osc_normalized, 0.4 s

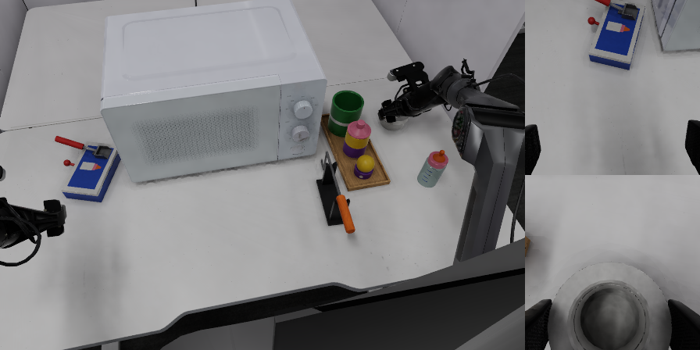R 541 -452 44, 54 9 -84, 17 -99 1, 76. L 269 349 220, 66 -4 -75, -6 -100 0, 99. Camera -142 37 796, 58 -12 -80, -19 -98 0

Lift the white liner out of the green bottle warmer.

[0.002, 0.000, -0.004, 0.009, -0.011, 0.002, -0.99, 0.000, 0.000, 0.000, 0.000, 0.000, 0.000, -1.00]
